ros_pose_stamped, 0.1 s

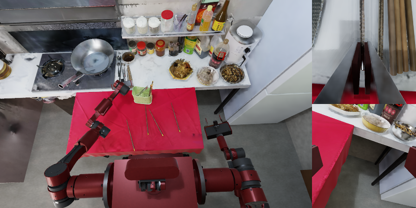R 386 -423 131, 92 0 -40, 13 -95 28, 92. L 754 231 13, 45 -4 -89, 13 -98 11, 4. Camera 18 -21 1273, 40 0 -92, -4 -100 -2
right_pose: {position: {x: 0.3865, y: -0.4229, z: 0.1312}, orientation: {x: 0.825, y: 0.131, z: 0.543, w: 0.084}}
right_gripper: {position: 0.0916}
left_pose: {position: {x: 0.7544, y: 0.2313, z: 0.0128}, orientation: {x: 0.969, y: 0.078, z: 0.231, w: 0.039}}
left_gripper: {position: 0.0040}

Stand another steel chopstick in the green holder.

right_pose: {position: {x: 0.3864, y: -0.4227, z: 0.1312}, orientation: {x: 0.825, y: 0.132, z: 0.544, w: 0.084}}
left_gripper: {position: 0.0000}
